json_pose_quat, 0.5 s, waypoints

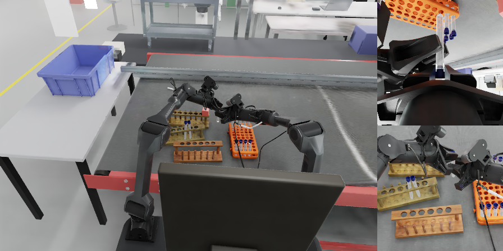R 457 -37 202, 61 73 -32, -77 64 1, 12. L 459 -29 246, 38 -75 -54, 89 46 0, 14. Camera -548 135 927, 78 -2 -63, -2 -100 0
{"right": {"position": [0.457, -0.037, 0.202], "rotation": [0.528, -0.341, 0.736, 0.251], "gripper": 0.012}, "left": {"position": [0.459, -0.029, 0.246], "rotation": [0.408, 0.459, 0.749, -0.249], "gripper": 0.014}}

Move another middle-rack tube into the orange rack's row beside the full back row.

{"right": {"position": [0.457, -0.038, 0.204], "rotation": [0.532, -0.341, 0.735, 0.246], "gripper": 0.005}, "left": {"rotation": [0.408, 0.458, 0.750, -0.248], "gripper": 0.036}}
